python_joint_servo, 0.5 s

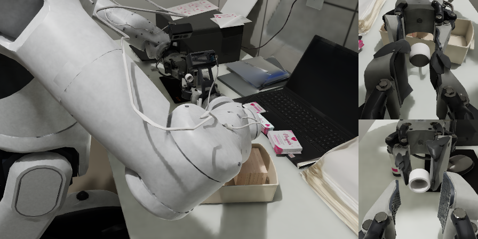R joints -39 -48 9 -83 -56 -39 -31, 354 24 169, 0 100 0, 100 0 0, 39. L joints 49 -47 -23 -78 71 -47 43, 353 48 172, 0 -100 0, -100 0 1, 19. Camera 58 -647 551, 30 76 -58, 93 -36 0
right.servo_j([-0.682, -0.838, 0.161, -1.457, -0.979, -0.673, -0.535])
right.gripper.move(0.039)
left.servo_j([0.858, -0.817, -0.407, -1.366, 1.232, -0.815, 0.754])
left.gripper.move(0.019)

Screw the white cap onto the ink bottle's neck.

right.servo_j([-0.746, -0.724, 0.157, -1.593, -0.971, -0.555, -0.516])
right.gripper.move(0.054)
left.servo_j([0.827, -0.687, -0.420, -1.494, 1.042, -0.866, 0.460])
left.gripper.move(0.000)
